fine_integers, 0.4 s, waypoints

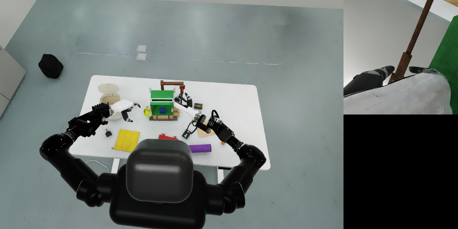R 548 -81 160, 99 1 -13, -5 93 -36, 25, tips -25 136 200, -32 178 214, -39 127 163, -60 130 156, -82 134 150. L 451 193 76, -20 -59 -78, 92 -38 4, 86, tips 26 93 187, 24 210 191, 37 127 148, 58 132 141, 79 136 135. Camera -81 -48 1099, 47 2 -88, 4 -100 -1
54844,-8104,15981,-3250,16759,-2747,2542,-2491,13579,20021,-3230,17799,21433,-3893,12732,16291,-6036,13031,15622,-8150,13383,15025,45094,19301,7603,22041,14531,-7296,8587,2623,9253,18730,2422,20991,19122,3686,12684,14798,5834,13195,14135,7947,13605,13491

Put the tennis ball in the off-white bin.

53415,-8209,16190,-3244,16758,-2762,3053,-2483,13617,20003,-3230,17799,21433,-3893,12732,16291,-6034,13031,15618,-8150,13383,15025,50421,14436,3753,19923,16750,-4247,8370,2621,9244,18727,2420,20998,19118,3685,12684,14798,5834,13195,14135,7947,13605,13491
